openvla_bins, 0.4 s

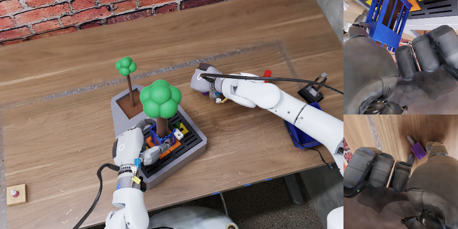R 123 -79 1273, 33 10 94, 68 66 -31, 30, tips -58 -145 230, -55 -184 231, -26 -148 133, -5 -150 127, 11 -158 120. L -33 59 1054, 52 -5 85, -64 -69 35, 50, tips -78 139 218, -78 202 218, -34 149 119, -15 153 120, 4 157 115. Camera 1112, 0 -46 -89

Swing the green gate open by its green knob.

124 144 79 99 100 144 88 128 128 128 128 128 128 128 128 128 128 128 128 128 128 128 128 128 128 128 128 128 13 128 128 128 128 128 128 128 128 128 128 128 128 128 128 128
